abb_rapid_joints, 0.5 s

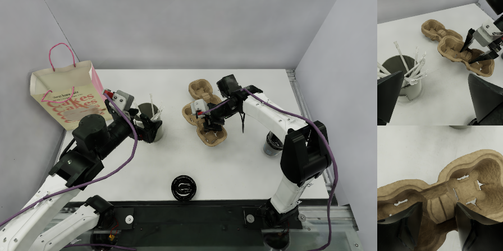R joints 25 104 82 -46 -39 -73, 339 -61 125, 1 70 -72, 96 20 21, 48. L joints -32 45 45 -10 2 -8, 262 138 291, 83 -53 -16, -52 -84 15, 95. Camera -112 10 854, 52 -1 -86, 0 -100 1
T_ROB_R: MoveAbsJ [25.4,103.8,82.2,-45.8,-38.8,-73.4], vmax, fine, tool0;
T_ROB_R: g_MoveTo 48.4;
T_ROB_L: MoveAbsJ [-31.7,44.9,45.3,-9.8,2.2,-8.2], vmax, fine, tool0;
T_ROB_L: g_MoveTo 94.6;

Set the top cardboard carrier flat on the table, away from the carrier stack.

T_ROB_R: MoveAbsJ [29.1,102.1,67.0,-32.8,-37.9,-73.8], vmax, fine, tool0;
T_ROB_R: g_MoveTo 46.5;
